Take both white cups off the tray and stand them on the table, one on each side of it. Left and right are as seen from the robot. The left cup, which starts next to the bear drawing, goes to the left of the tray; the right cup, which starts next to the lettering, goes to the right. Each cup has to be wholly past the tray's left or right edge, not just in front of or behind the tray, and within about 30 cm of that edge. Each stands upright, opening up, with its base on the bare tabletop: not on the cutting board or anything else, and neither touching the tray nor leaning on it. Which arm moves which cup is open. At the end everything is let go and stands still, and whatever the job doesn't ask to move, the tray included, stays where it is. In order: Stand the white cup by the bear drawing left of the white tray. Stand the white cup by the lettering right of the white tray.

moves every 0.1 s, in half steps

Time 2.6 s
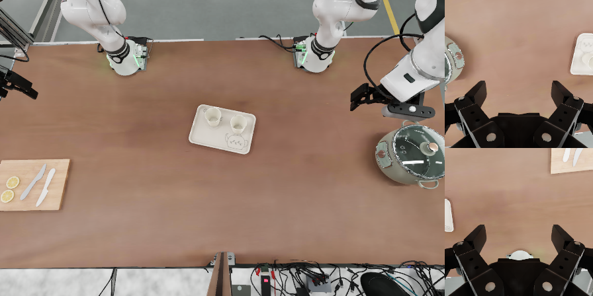C570 R356640340502600503400502508088e364591454 L607646329501600505402500520087e625591443

L476516509500496498460
L452532516499492496460
L452532516499490496460
L438538522497490495472
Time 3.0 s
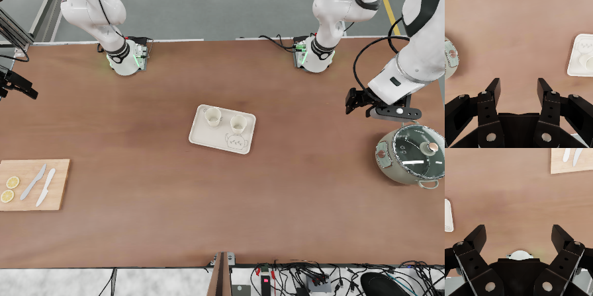C570 R356640340502600503400502508088e364591454 L602649330501600506402500517053e624591443

L437540526495490493488
L432544531495490493495
L451534529495492493500
L453534531493492492500
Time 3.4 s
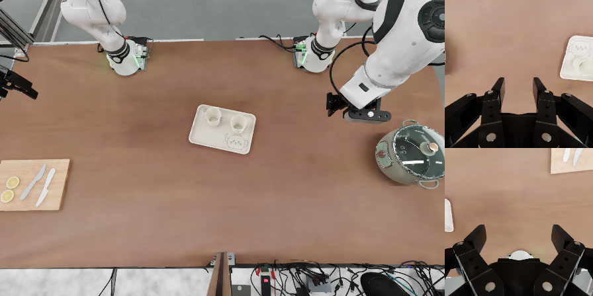C570 R356640340502600503400502508088e364591454 L590657333502600506401501513041e622591444

L455534531493490492500
L446538536494490491500
L459530532494492491500
L455532531494492491500
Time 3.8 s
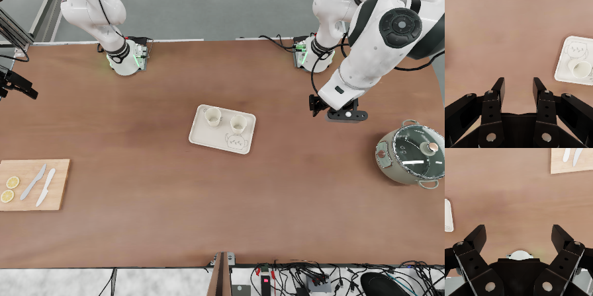C570 R356640340502600503400502508088e364591454 L582662336503600507400503509041e621591445

L451536531491492492500
L444542531491490492500
L457534528491492492500
L455534527494492491500
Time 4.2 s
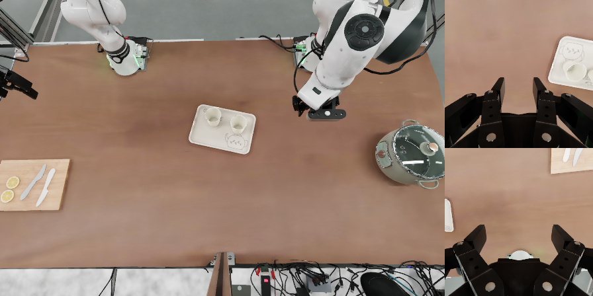C570 R356640340502600503400502508088e364591454 L573669340505600506400504505041e619591445

L452536527494492491500
L441544527494490491500
L451538518493492492500
L448544516493492492500
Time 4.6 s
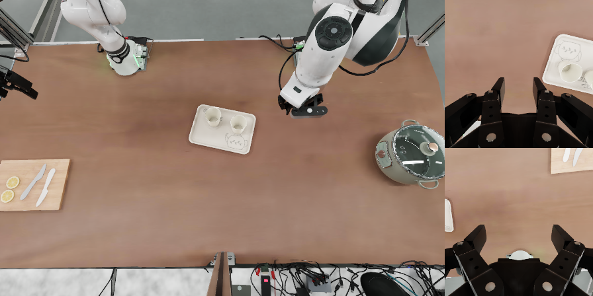C570 R356640340502600503400502508088e364591454 L563675345507600505400507500041e617592445

L446548513493492492500
L437554516493490492500
L449544512495492493500
L446546513495492493500
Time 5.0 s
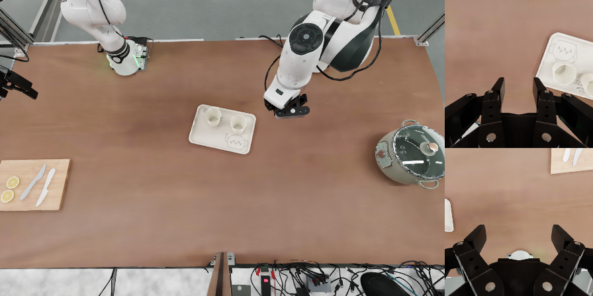C570 R356640340502600503400502508088e364591454 L554682349509599505401509496041e615593443

L444548513495492493500
L436552513493492492500
L447542509493494494500
L445546511493494494500
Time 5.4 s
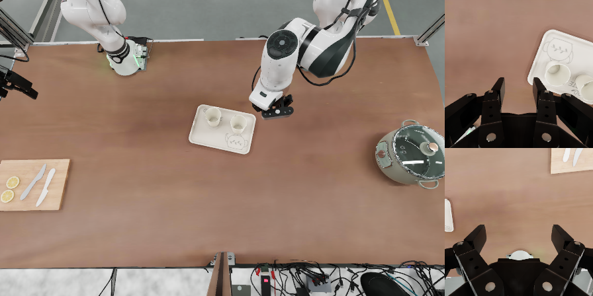C570 R356640340502600503400502508088e364591454 L545689352511599505401512492041e612594440

L443548510495492495500
L436554511495490493500
L447544507495492495500
L441546506495492495500
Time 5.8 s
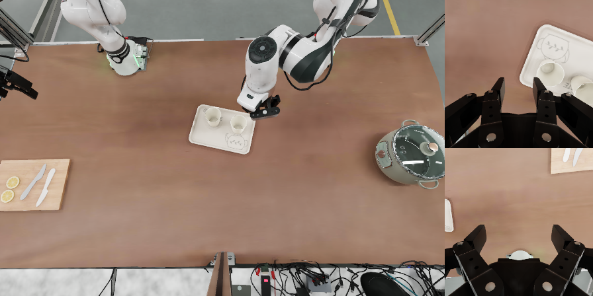C570 R356640340502600503400502508088e364591454 L538696355513599505402513488041e609596437

L438548503495492495500
L431552506493490494500
L440542502495494495500
L438548501495496497500
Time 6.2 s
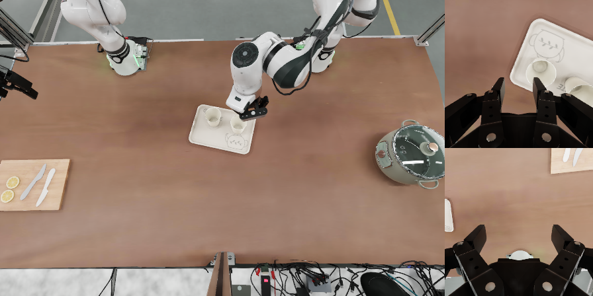C570 R356640340502600503400502508088e364591454 L530704359515599505402515484041e604599433

L438552501
L432560502
L445548501
L443554500
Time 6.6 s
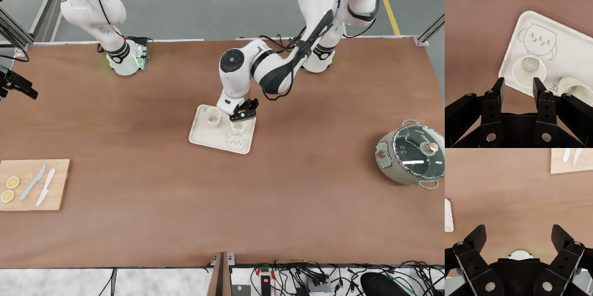C570 R356640340502600503400502508088e364591454 L522713362515599505403516484041e599603429

L443558500
L443562500
L449554500
L458550497
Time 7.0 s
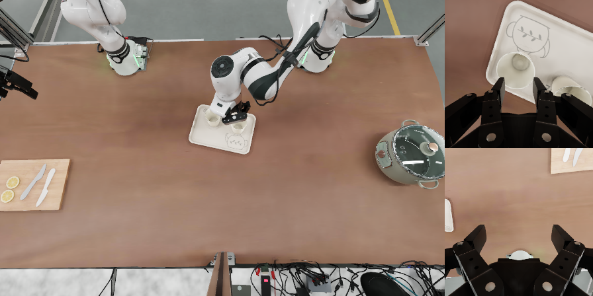C570 R356640340502600503400502508088e364591454 L515722364515599505403516484041e595608426

L469544491
L476536489
L480530488
L482524488
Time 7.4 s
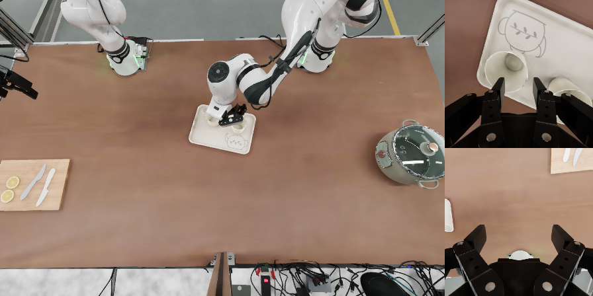C570 R356640340502600503400502508088e364591454 L513728365515599505403516484041e592611423

L484520487
L484518487
L486518487
L486518487
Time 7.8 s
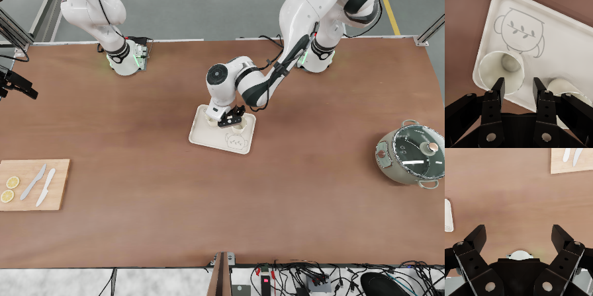C570 R356640340502600503400502508088e364591454 L512731365515599505403516484041e591612422

L486516487
L489510485494500499500
L491504486494500499500
L493500484494500499500
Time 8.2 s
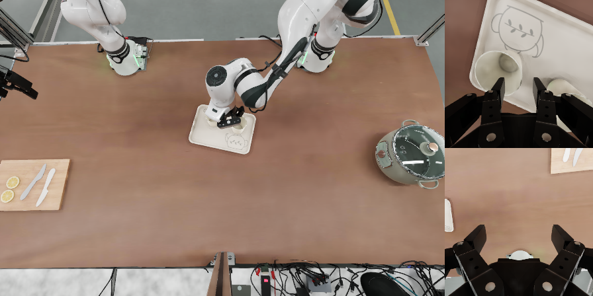C570 R356640340502600503400502508088e364591454 L511733365515599506403516484041e590613421

L493498484494500499500
L493498484494500499500
L493500486
L495502493
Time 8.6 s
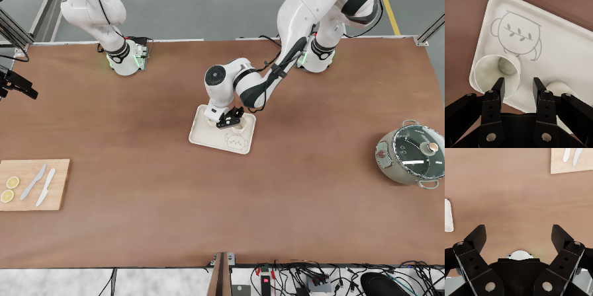C570 R356640340502600503400502508088e364591454 L510733364515599503403516483041e590613421

L497502495
hold
hold
hold
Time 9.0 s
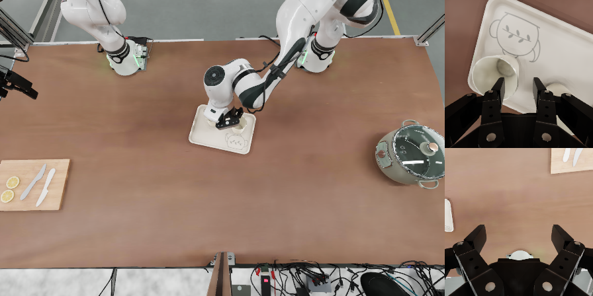C570 R356640340502600503400502508088e364591454 L510733363516599503403516483041e589614421

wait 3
L505516503
L509530504
L509536504
L511540504
L511538506
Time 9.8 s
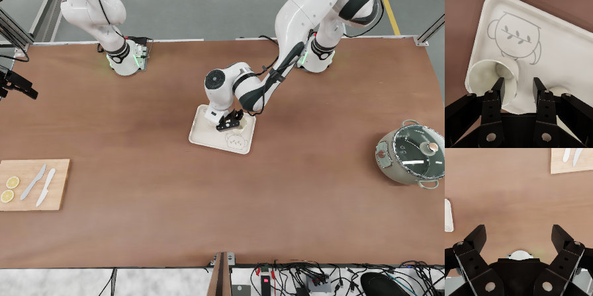C570 R356640340502600503400502508088e364591454 L510737363516599503403516483041e589615420

L511532506
L511526508
L511522508
L511522508
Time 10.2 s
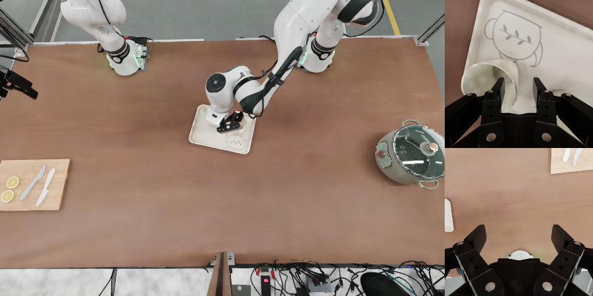C570 R356640340502600503400502508088e364591454 L511741363516599503403516483041e588617419

L511522508
L509518506
L509512508
L507508506
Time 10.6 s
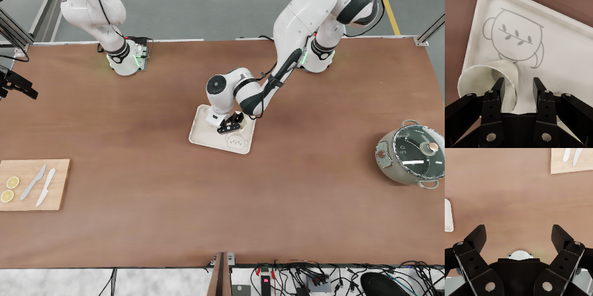C570 R356640340502600503400502508088e364591454 L511743363516599504403516483041e588618418

L507504508
L507502506
L507502506
L507502506
L507500506
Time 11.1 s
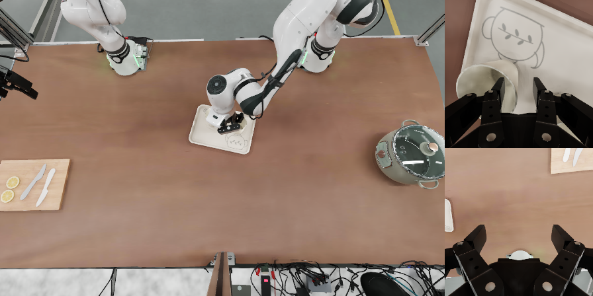C570 R356640340502600503400502508088e364591454 L511744363515599503403516483041e588618418

L505498505
L505494503
L504492501
L504492501
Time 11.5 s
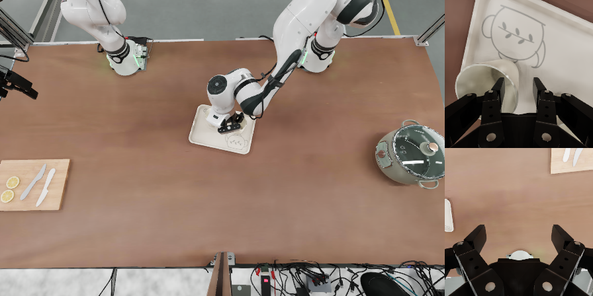C570 R356640340502600503400502508088e364591454 L512745364515599503403516483041e588618418

L504492501
L504494501
L502496500
hold
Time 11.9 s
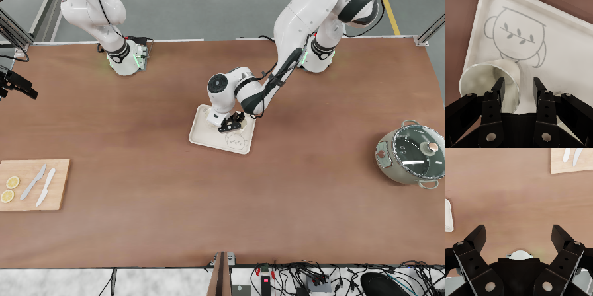C570 R356640340502600503400502508088e364591454 L512744363515599503403516483041e588617419

hold
L500502502500500498460
L500504502500500498460
L500504500500500500460
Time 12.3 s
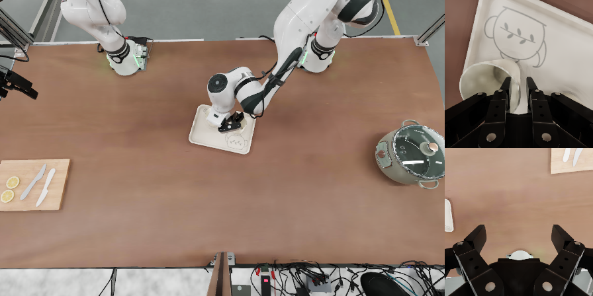C570 R356640340502600503400502508088e364591454 L512744364516599503403516483015e588617419

L500504500500500500477
L500502498500500500492
L500502498500500500494
L500484498500500500494
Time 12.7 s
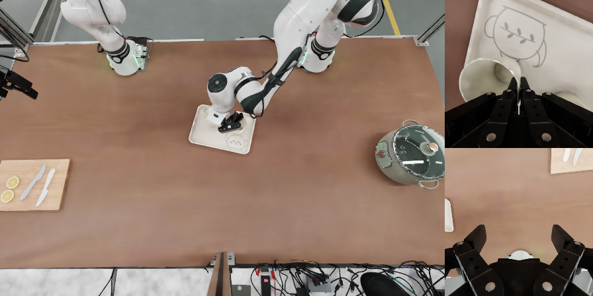C570 R356640340502600503400502508088e364591454 L512744364516599503403516483006e588617419

L500466498500500500494
L509438498
L516414499
L518426502
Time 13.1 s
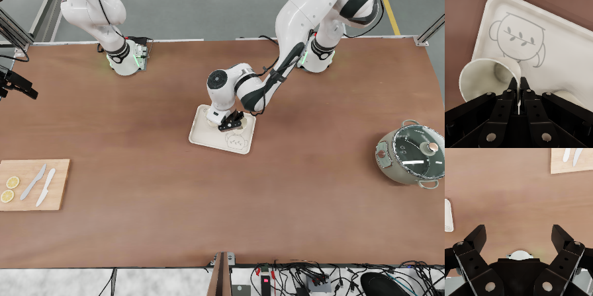C570 R356640340502600503400502508088e364591454 L512737362516599501403516483006e589615421

L515448507
L512474513506500501494
L507492514508500502494
L505498513510500502494
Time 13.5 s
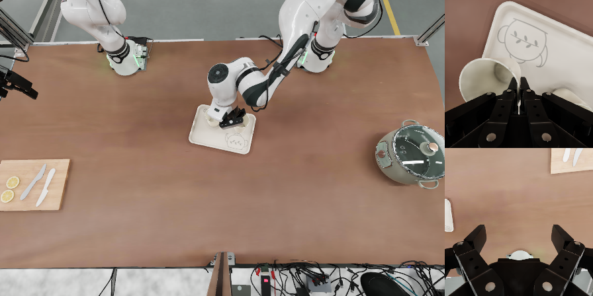C570 R356640340502600503400502508088e364591454 L514733362517599500403517482006e591612423

L501498513508500502494
L498494510508500502494
L494494507
L493494505
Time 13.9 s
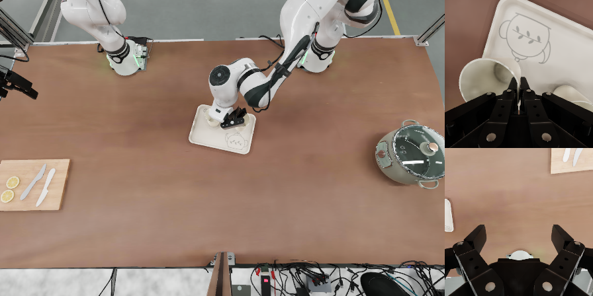C570 R356640340502600503400502508088e364591454 L515733364516599503403517483006e592612423

L494494499
L495496497
L497496495
L497498495
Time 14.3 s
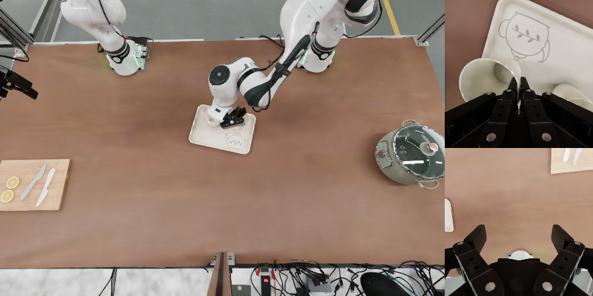C570 R356640340502600503400502508088e364591454 L514732364516599503403517483006e592612423

L496500497
hold
L498504500
L498504500
L498504500
L498504500
L498504500
L498504500
L498504500
L498504500
L498504500
L498504500
L527498498
L556490495
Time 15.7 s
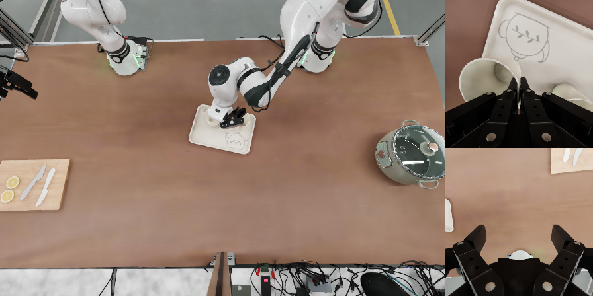C570 R356640340502600503400502508088e364591454 L515732363516599504403517483006e592611423

L585486493
L609482496
L613476499
L614478503493500503494
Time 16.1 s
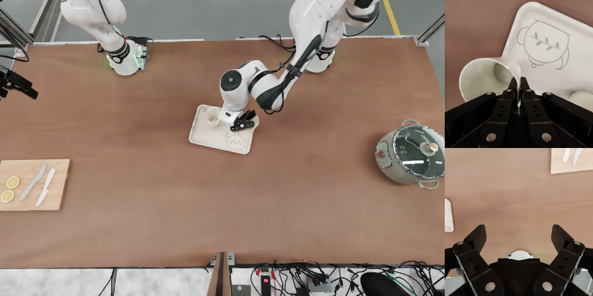C570 R356640340502600503400502508088e364591454 L526732361517598506403518483006e597608423

L615480506493502503494
L611486509493502503494
L612496509495500503494
L613504507495500503494
